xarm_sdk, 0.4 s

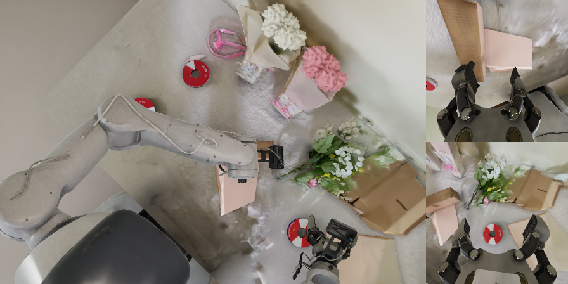R 445 -328 187, 77 25 -59, 30 -95 -2, 121. L 403 -31 101, 4 -6 -100, -72 -70 1, 70. Camera 276 -26 1368, 10 9 -99, 67 -74 0
right.set_servo_cartesian([444.7, -328.4, 186.7, -178.4, -53.7, 16.0])
right.set_gripper_position(850)
left.set_servo_cartesian([402.8, -30.7, 100.8, 179.4, -3.9, -45.8])
left.set_gripper_position(495)

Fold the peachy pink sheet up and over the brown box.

right.set_servo_cartesian([416.5, -328.1, 131.5, -179.6, -48.8, 20.7])
left.set_servo_cartesian([344.9, -58.0, 92.5, 176.7, -9.2, -40.5])
left.set_gripper_position(374)
